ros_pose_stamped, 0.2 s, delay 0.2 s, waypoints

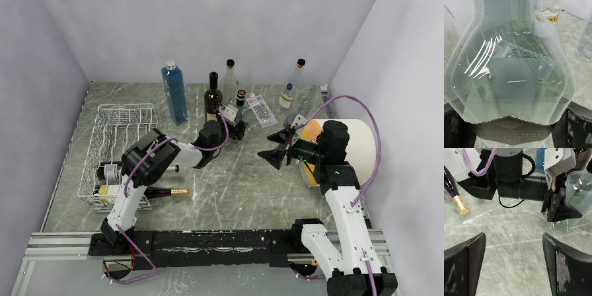R 227 -160 271, 49 85 -20, 87 -49 2, 60. L 441 -104 123, 79 -61 1, -61 -79 1, 66. Camera -189 1 931, 52 -4 -85, -1 -100 4
right_pose: {position: {x: 0.2266, y: -0.1599, z: 0.2707}, orientation: {x: -0.665, y: -0.397, z: -0.551, w: 0.311}}
right_gripper: {position: 0.0602}
left_pose: {position: {x: 0.4406, y: -0.1036, z: 0.1229}, orientation: {x: 0.667, y: -0.223, z: 0.672, w: 0.234}}
left_gripper: {position: 0.0655}

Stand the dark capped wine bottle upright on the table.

right_pose: {position: {x: 0.2269, y: -0.1601, z: 0.2706}, orientation: {x: -0.664, y: -0.397, z: -0.552, w: 0.311}}
right_gripper: {position: 0.0609}
left_pose: {position: {x: 0.4360, y: -0.1014, z: 0.0931}, orientation: {x: 0.693, y: -0.240, z: 0.645, w: 0.216}}
left_gripper: {position: 0.0244}
